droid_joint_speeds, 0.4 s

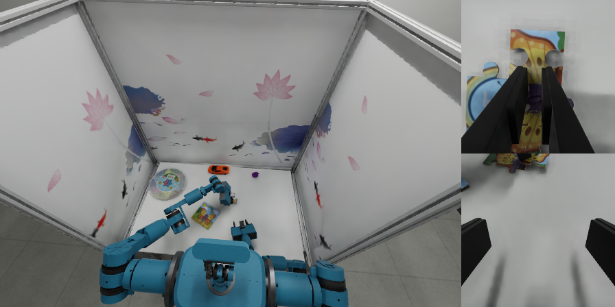R joints 115 -88 2 110 -24 -94 -109, 374 -73 59, 76 19 -63, 25 -97 1, 72. L joints -131 -104 146 -62 -38 77 32, 547 -3 27, 3 -39 -92, -100 -5 -1, 10. Camera -83 -29 1294, 65 4 -76, 8 -100 1

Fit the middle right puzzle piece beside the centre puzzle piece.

[0.00, 0.00, 0.00, 0.00, 0.00, 0.00, 0.00, 0.00, 0.01, -0.01, 0.00, 0.01, 0.01, -0.01, 0.00, 0.92]
